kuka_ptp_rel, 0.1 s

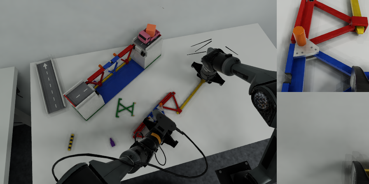R joints 3 120 -76 -21 43 72, 417 -339 17, 16 -26 -95, -82 -57 1, 17. L joints -59 118 -52 -8 -25 6, 263 -110 21, 44 -65 -62, -82 -57 0, 20. Camera 98 54 740, 41 -11 -90, -26 -97 0

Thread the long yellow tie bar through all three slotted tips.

R: PTP_REL {A1 0.18, A2 -0.17, A3 0.31, A4 -0.07, A5 -0.08, A6 0.28}
R: GRIP(3.2)
L: GRIP(8.1)
